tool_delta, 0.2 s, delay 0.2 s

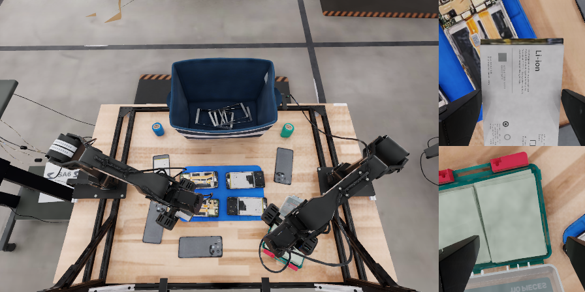R 208 827 54, -8 99 -11, -76 1 65, 69. L -145 862 142, 16 98 -9, -46 -1 -89, 63. Camera 928, -1 91 42, 100 1 0

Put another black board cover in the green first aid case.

R511610500492500560499 L461541486490500564490
